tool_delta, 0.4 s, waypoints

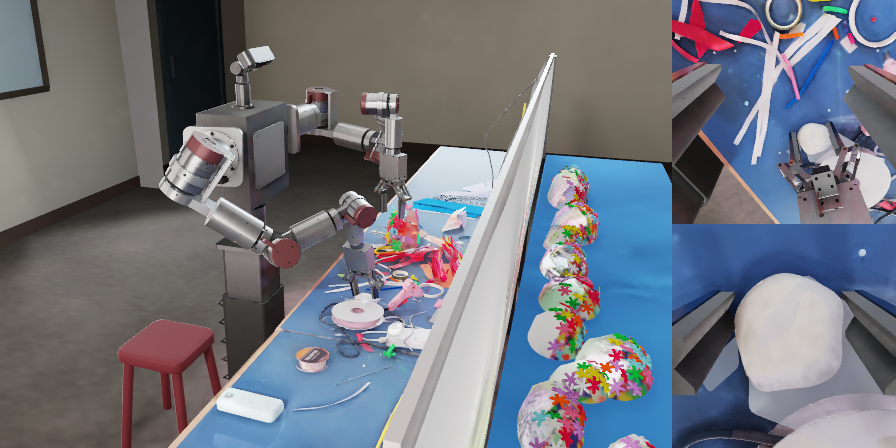R 92 878 1747, 15 96 23, 84 0 -54, 58. L 180 654 1886, 2 100 1, 63 0 -77, 66. Camera 888, 0 34 94, 100 0 0

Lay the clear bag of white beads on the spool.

R503498481500499500483 L497499504500500500499
